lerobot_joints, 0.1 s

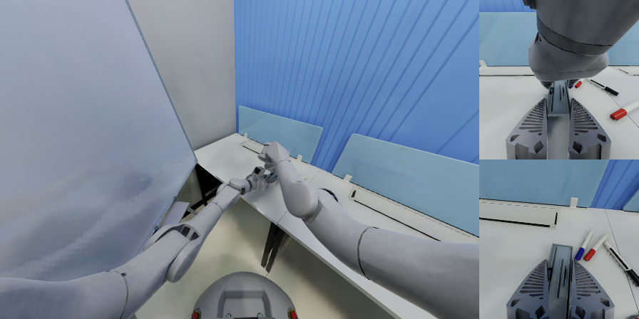R joints -6 17 14 -50 18 -42 -53, 748 -230 46, 48 -35 -80, -59 -81 0, 59. L joints 24 -4 30 -57 -2 16 -19, 691 -174 45, 63 -64 -43, -72 -70 0, 59. Base. Camera 53 23 664, 81 -1 -59, -1 -100 0
{"right_j1.pos": -5.8, "right_j2.pos": 17.4, "right_j3.pos": 14.1, "right_j4.pos": -49.7, "right_j5.pos": 17.8, "right_j6.pos": -41.5, "right_j7.pos": -52.9, "right_grip.pos": 49, "left_j1.pos": 24.3, "left_j2.pos": -3.7, "left_j3.pos": 30.1, "left_j4.pos": -57.4, "left_j5.pos": -1.7, "left_j6.pos": 16.1, "left_j7.pos": -18.8, "left_grip.pos": 49, "forward.pos": 0.0, "left.pos": 0.0, "turn_left.pos": 0.0}

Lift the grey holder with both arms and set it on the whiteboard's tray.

{"right_j1.pos": -6.1, "right_j2.pos": 18.3, "right_j3.pos": 14.1, "right_j4.pos": -54.5, "right_j5.pos": 18.3, "right_j6.pos": -45.5, "right_j7.pos": -55.2, "right_grip.pos": 45, "left_j1.pos": 25.4, "left_j2.pos": -2.8, "left_j3.pos": 29.8, "left_j4.pos": -64.2, "left_j5.pos": -1.7, "left_j6.pos": 21.4, "left_j7.pos": -19.0, "left_grip.pos": 43, "forward.pos": -0.2, "left.pos": -0.2, "turn_left.pos": 0.0}
